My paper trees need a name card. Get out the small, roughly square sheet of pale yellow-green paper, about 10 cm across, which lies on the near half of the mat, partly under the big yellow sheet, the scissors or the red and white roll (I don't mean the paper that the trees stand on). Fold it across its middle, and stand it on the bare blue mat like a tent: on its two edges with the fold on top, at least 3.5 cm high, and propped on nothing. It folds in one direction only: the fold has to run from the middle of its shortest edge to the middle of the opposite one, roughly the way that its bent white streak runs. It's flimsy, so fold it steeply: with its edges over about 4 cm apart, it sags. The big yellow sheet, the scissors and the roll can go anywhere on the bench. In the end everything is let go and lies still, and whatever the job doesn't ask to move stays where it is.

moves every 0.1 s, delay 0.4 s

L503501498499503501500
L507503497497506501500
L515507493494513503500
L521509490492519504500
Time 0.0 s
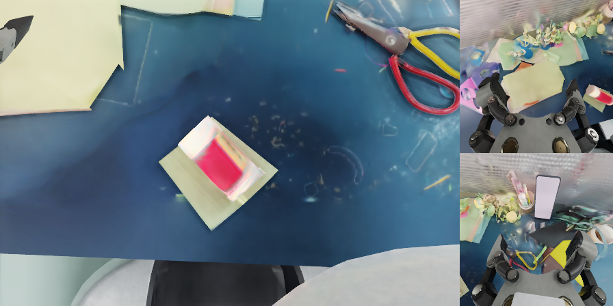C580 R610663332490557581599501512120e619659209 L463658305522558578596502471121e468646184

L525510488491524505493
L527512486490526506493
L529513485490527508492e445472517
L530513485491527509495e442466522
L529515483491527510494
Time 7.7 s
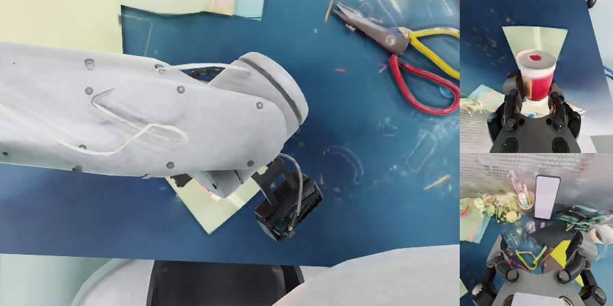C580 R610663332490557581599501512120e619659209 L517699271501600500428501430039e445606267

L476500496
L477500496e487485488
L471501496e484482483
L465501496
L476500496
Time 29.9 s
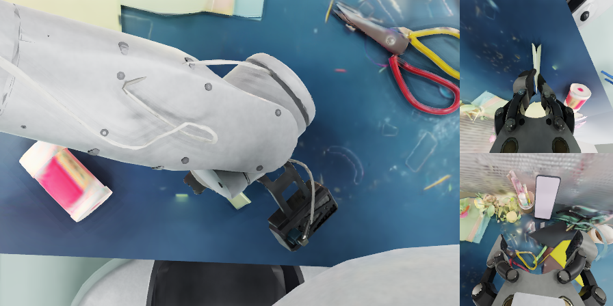C580 R610663332490557581599501512120e619659209 L525699268505600495428500431002e453598276

L500500500500500500535
L500500500500500500535
L500500500500500500526
L500500500500500500508
hold
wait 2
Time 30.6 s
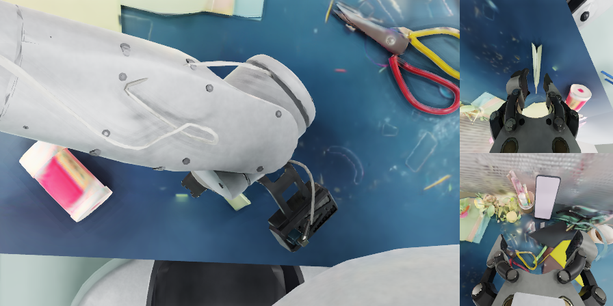C580 R610663332490557581599501512120e619659209 L526699268505600495428500431031e454598277

hold
L500492500500500500506
L500484500500500500506
L501468502501500500517
L501457503501500500514
L501462504502500500514
L500473504502500500508
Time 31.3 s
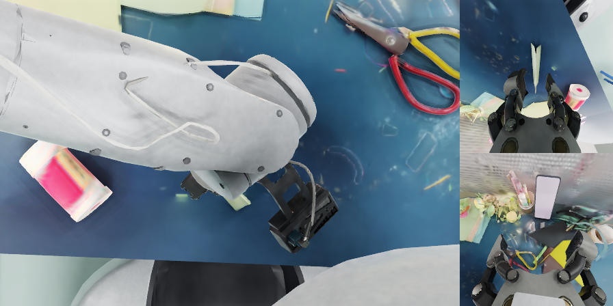C580 R610663332490557581599501512120e619659209 L525697267505600494428500431040e453596277

L500486502501500499504e495496497
L501494502e496501498
hold
hold
hold
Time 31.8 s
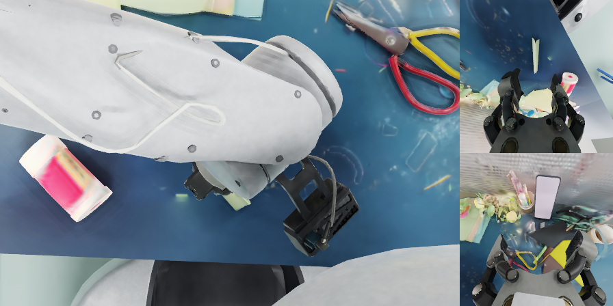C580 R610663332490557581599501512120e619659209 L526682268505600496428501431059e451589277

hold
hold
hold
hold
hold
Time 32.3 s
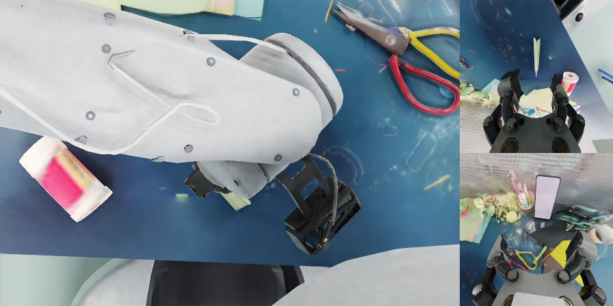C580 R610663332490557581599501512120e619659209 L526682268505600496428501431059e450589276

hold
hold
hold
hold
hold
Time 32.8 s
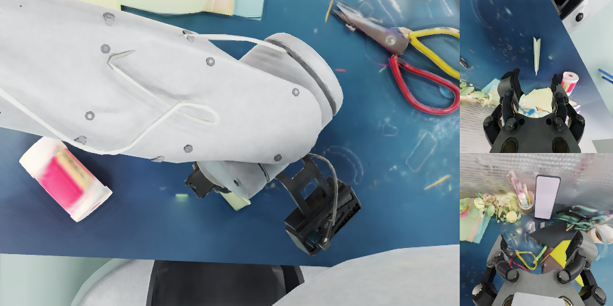C580 R610663332490557581599501512120e619659209 L526682268505600496428501431059e450589276

hold
hold
hold
hold
hold
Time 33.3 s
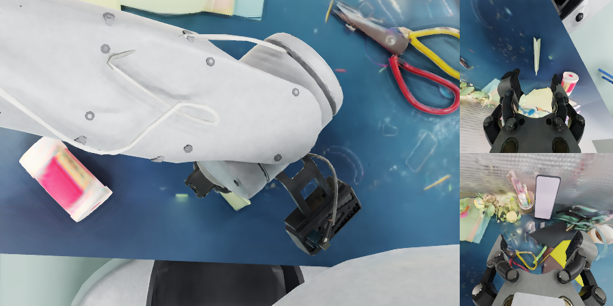C580 R610663332490557581599501512120e619659209 L526682268505600496428501431059e450589276

done
